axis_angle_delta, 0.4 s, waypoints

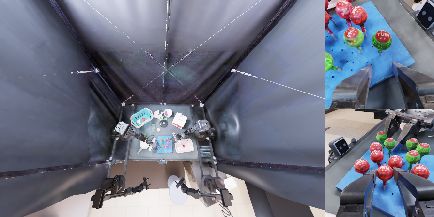R -125 -76 74, -46 86 -22, 88 46 -4, 23. L -171 60 32, -32 -75 -58, -92 40 -1, 31. Camera -252 44 1246, 44 -3 -90, 0 -100 3

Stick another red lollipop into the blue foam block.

right position: 0.0 0.0 -0.9; rotation: 0.39 -0.75 0.53 0.1; gripper: 0.8
left position: 0.1 0.1 -0.3; rotation: 0.91 -0.10 0.41 0.9; gripper: 3.1
